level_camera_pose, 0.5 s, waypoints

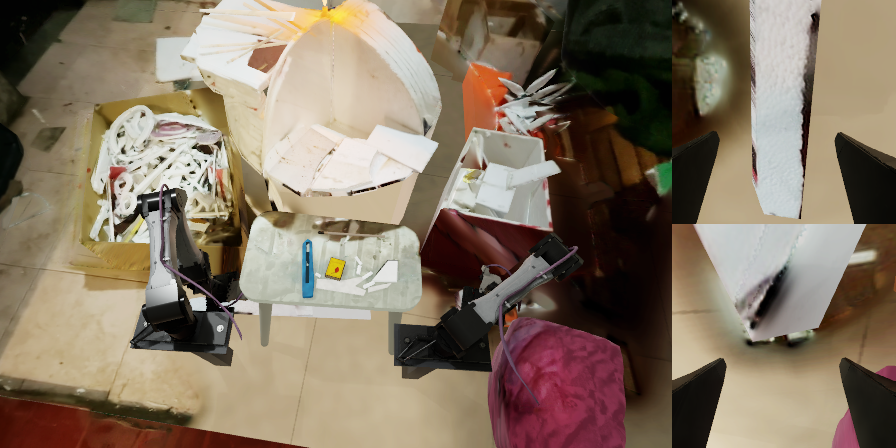R 488 1299 327, 4 98 19, 97 1 -24, 87. L -354 1314 389, 41 91 -1, -2 0 -100, 87. Camera 1389, 2 89 46, 100 -2 0
R622825332504598519597501476087 L412829347541591499498500400087

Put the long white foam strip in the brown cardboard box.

R623837334504598519597501477087 L412843346542591497495499400087
